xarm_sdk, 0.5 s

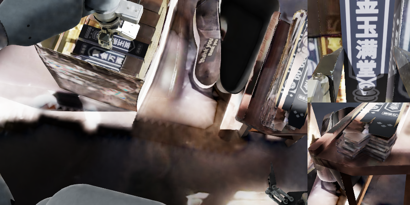R 297 -331 382, 92 25 -28, 26 -97 -1, 101. L 538 190 276, -1 0 -100, -100 9 1, 47. Camera 95 -34 1465, 24 6 -97, 23 -97 0
right.set_servo_cartesian([296.7, -330.5, 381.6, -177.9, -73.4, 13.1])
right.set_gripper_position(850)
left.set_servo_cartesian([538.5, 190.3, 275.7, 179.3, 0.1, -95.1])
left.set_gripper_position(394)

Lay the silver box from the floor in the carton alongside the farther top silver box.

left.set_servo_cartesian([542.9, 198.1, 378.8, 179.7, 0.0, -95.2])
left.set_gripper_position(703)
